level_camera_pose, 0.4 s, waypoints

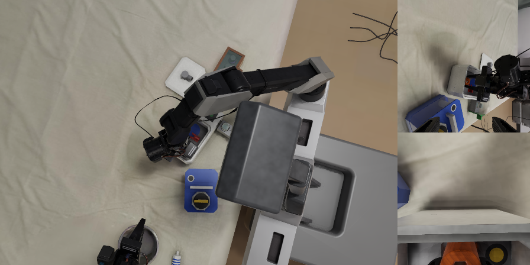R -62 994 132, -1 100 0, -82 -1 57, 29. L -148 788 -111, 21 64 73, 19 -76 62, 45. Camera 1062, 0 98 18, 100 0 0
R484748283499600500418499557029 L463697222521564573519424562045

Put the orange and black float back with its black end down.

R485752283500600500417500556017 L463697222521564573519424562046
